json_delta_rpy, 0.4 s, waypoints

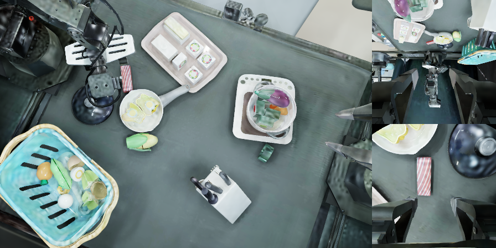R -31 -249 79, 0 0 -100, 52 -85 0, 46. L -7 241 287, -1 -82 -57, 100 0 -1, 46. Camera 153 38 757, -16 -8 -98, -37 93 -1

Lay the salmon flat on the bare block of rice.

{"right": {"position": {"x": 6.2, "y": -5.0, "z": -17.6}, "rotation": {"roll": -0.4, "pitch": 0.0, "yaw": -1.7}, "grip": 0.72}, "left": {"position": {"x": 0.4, "y": -5.0, "z": -13.7}, "rotation": {"roll": 2.8, "pitch": -0.8, "yaw": 0.1}}}
